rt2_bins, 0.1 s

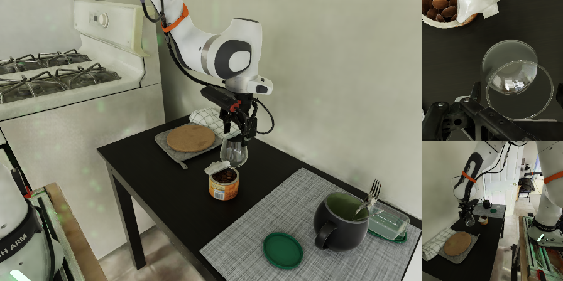R 592 16 95, -1 1 -100, 14 99 0, 87. Camera 97 -432 507, 56 64 -53, 76 -65 1

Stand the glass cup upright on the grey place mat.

0 128 128 126 128 128 128 0
